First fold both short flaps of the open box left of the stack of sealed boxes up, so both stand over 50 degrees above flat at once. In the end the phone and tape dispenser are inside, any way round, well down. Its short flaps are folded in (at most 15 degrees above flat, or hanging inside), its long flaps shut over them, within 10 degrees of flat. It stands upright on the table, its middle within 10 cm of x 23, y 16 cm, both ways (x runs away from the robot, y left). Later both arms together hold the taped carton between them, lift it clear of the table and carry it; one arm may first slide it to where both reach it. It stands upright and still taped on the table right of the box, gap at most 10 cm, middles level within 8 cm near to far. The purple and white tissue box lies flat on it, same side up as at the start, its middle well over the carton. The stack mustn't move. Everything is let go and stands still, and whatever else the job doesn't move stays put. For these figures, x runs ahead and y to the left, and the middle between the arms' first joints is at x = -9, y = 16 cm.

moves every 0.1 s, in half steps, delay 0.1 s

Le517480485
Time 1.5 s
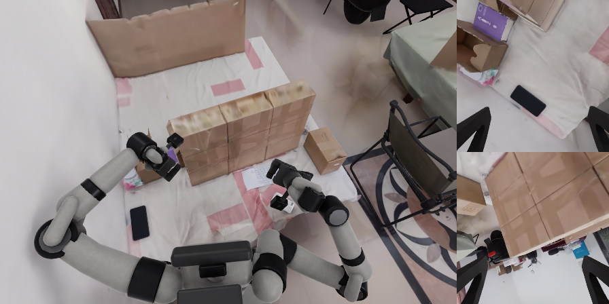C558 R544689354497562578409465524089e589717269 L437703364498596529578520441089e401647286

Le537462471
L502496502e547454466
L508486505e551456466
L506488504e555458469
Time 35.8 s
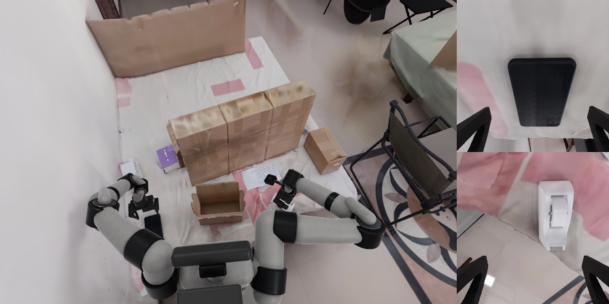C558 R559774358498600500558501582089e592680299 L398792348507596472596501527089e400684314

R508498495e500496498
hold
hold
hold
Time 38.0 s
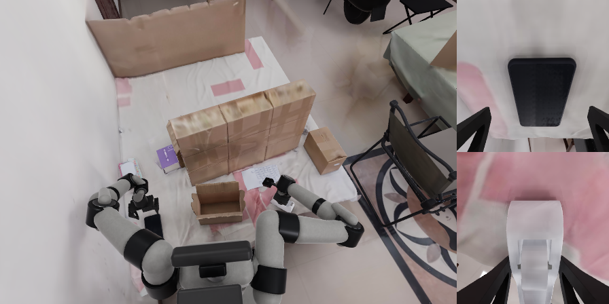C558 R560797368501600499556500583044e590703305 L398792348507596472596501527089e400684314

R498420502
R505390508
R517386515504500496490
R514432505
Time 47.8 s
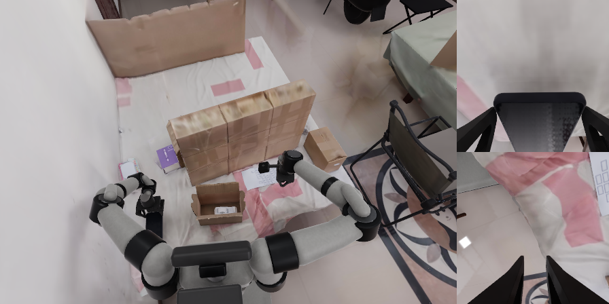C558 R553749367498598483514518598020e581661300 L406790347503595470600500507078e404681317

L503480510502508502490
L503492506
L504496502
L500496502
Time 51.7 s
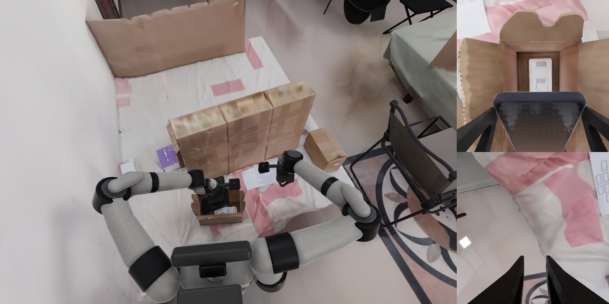C558 R553749367498598482514518598020e581661300 L490759356539592504508501400078e416659317

L474556494500498472490
L472556496498498478490
L480542502502498482490
L484534501501498484490
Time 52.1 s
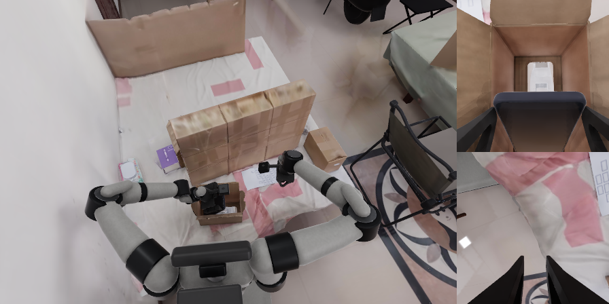C558 R553749367498598482514518598020e581661300 L485771356556583505508501400078e408669315

L492520497499500490490
L494510499
L498498498500500498514
L500492500500502498510
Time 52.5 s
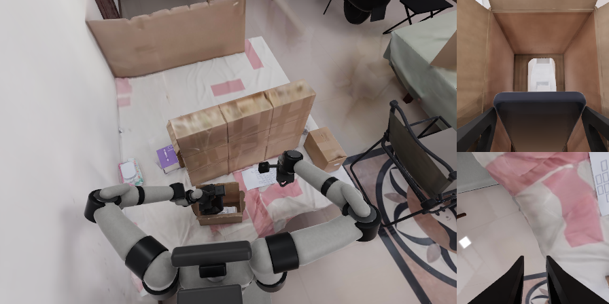C558 R553749367498598482514518598020e581661300 L483774355559581505509500400078e406672315

L500492500500502498508
L502494500
L512460501499500510500
L520426500498500520500
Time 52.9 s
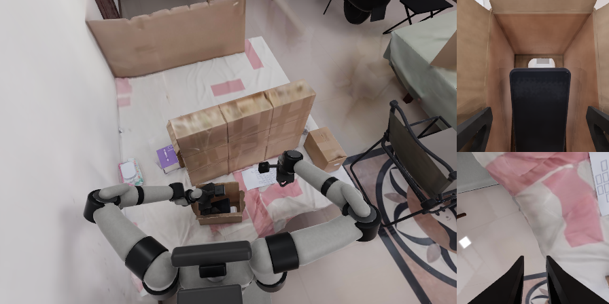C558 R553749367498598482514518598020e581661300 L483771355556582505510499401086e408668314

L522400506499504534500
L510404501498504548500
L502406498497504556500
L500404496495504560500
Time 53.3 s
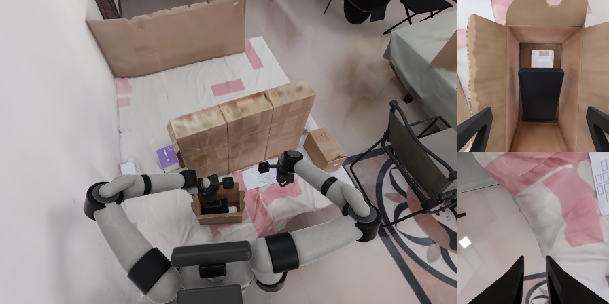C558 R553749367498598482514518598020e581661300 L484752356527596503510501401086e417654312

L504444498497504536500
L506482503501504508500
L495510494
L496506496
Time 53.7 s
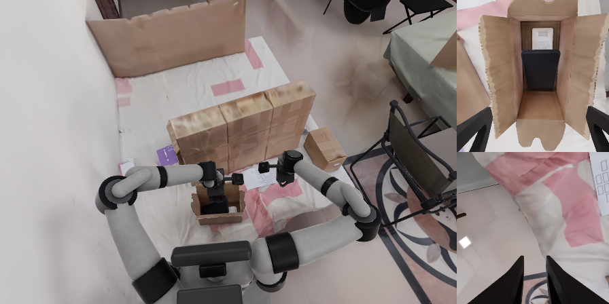C558 R553749367498598482514518598020e581661300 L484744356511599503508502400086e427645311

L502504496
L502504496
L500504498
hold
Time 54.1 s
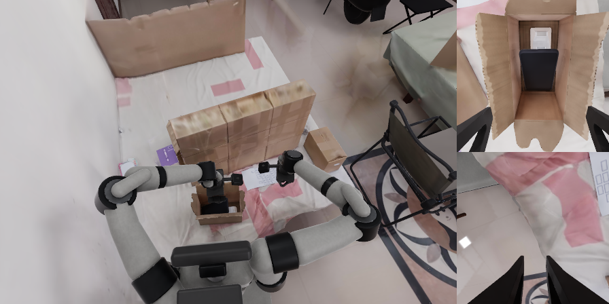C558 R553749367498598482514518598020e581661300 L485744356512599502508501400086e426646311

hold
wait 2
L449500508505516510500
L400500518510534521500
L373494525514538527500
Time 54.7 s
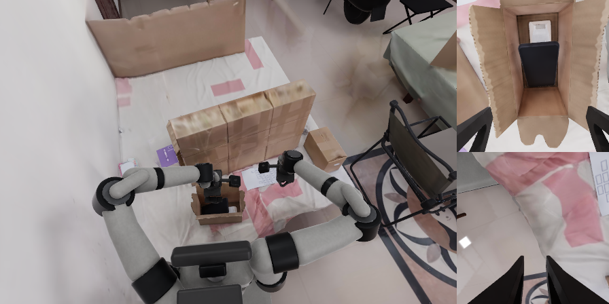C558 R553749367498598482514518598020e581662300 L474746357505600503495503400086e424645308

L385488528516540523500
L388490525514542523500
L384492522514540523500
L385490528516540523500
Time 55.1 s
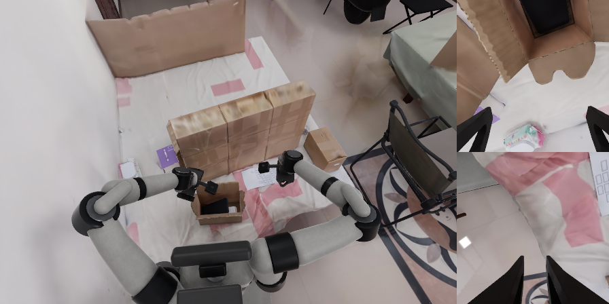C558 R553749367498598482514518598020e581662300 L450746361490599513463509407086e419641297

L385490534516540523500
L398496543516540523500e468512477
L409502552518540524500e466520493
L426518562516540521500
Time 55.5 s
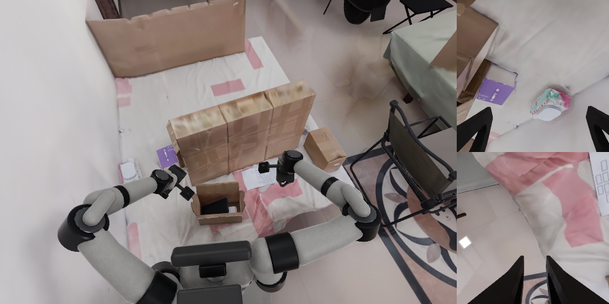C558 R553749367498598482514518598020e581662300 L428746369478593529435509424086e415642292

L436528567514542523500
L459538581512546525500
L474544592514548525500e492550568
L486554599514548525500e490564573
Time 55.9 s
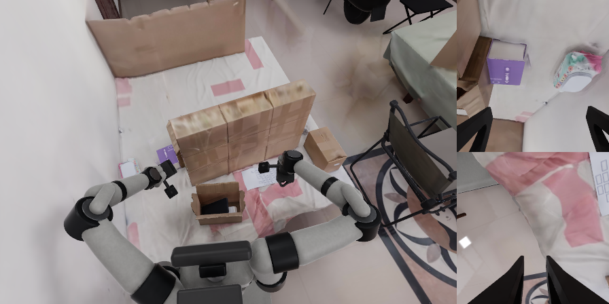C558 R553749367498598482514518598020e581661300 L417751383473585544416502445086e414647299

L491562600512544521500
R459504482506484503493 L491562604512544523500
R419510465514468505493 L503560607512548523500
R397512457517460508491 L501562602512548525500e514590565
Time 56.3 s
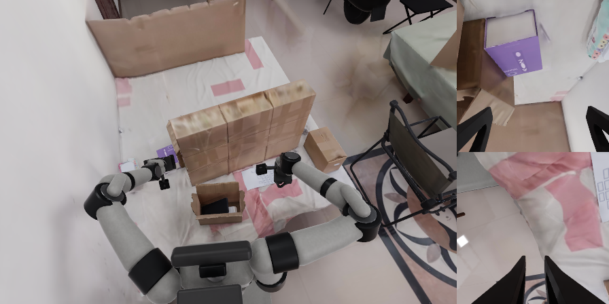C558 R547750364498599484506516598015e581661299 L413761405475575561404488475086e415660314

R409506464520464506495 L497564600512546525500e511600557
R413506466520464506490 L503564583507528511500
R405508464520462506493 L505566563500512502500
R443502483514478503500 L521540534498506498500
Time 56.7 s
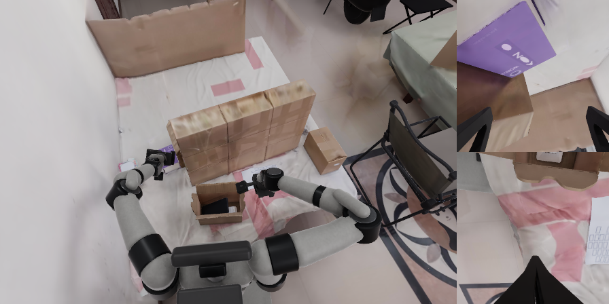C558 R527753354496600494478505598000e581661298 L409772424480567571403474497086e418677325

R482496498506494503500 L521514512
R509496513 L514498503
R507496511 L508494505
R505496510 L508494505
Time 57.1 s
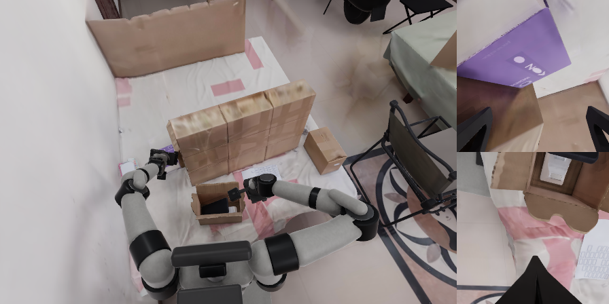C558 R521753352495600496471502596000e580662300 L411777426481568571403475499086e421683328

R505496510 L508494505
R505498508 L508494505
R504498504 L506494504
L504496504
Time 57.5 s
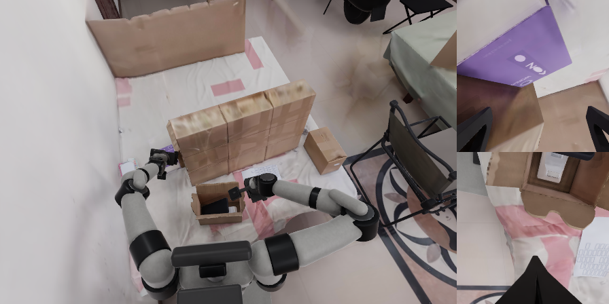C558 R521753353495600497471501596000e580662300 L411777426482568571403475499086e421683328

hold
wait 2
R496532500
R492562499
R495584492
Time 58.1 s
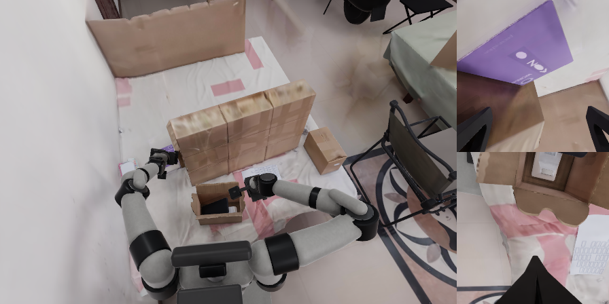C558 R521757355495600500473498596000e580663302 L412776426482568571403475499086e421683328

R495586488
R471538491
R441492487
R417472489
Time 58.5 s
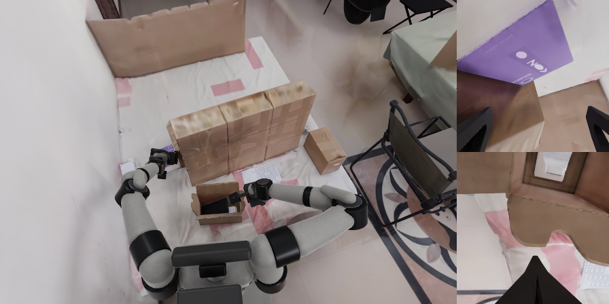C558 R520767353496600498474501597000e578669309 L412776426482568571403475499086e421683328

R417476489e461500553
R425506488e457516561
R428526494
R451558492
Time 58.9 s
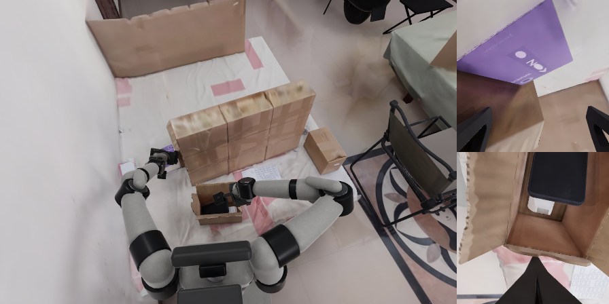C558 R503765353496600500473499596000e572672320 L412776426482568571403475499086e421683328

R463574487
R471504487
R469428487
R428412494
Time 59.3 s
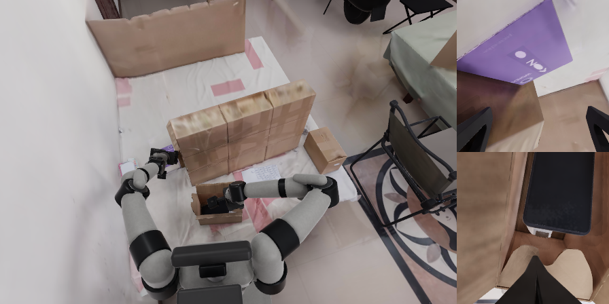C558 R498769352495600498473500596000e566678328 L412776426482568571403475499086e421683328

R406448492
R382482472494496499500
R374488473494496499500
R371484481
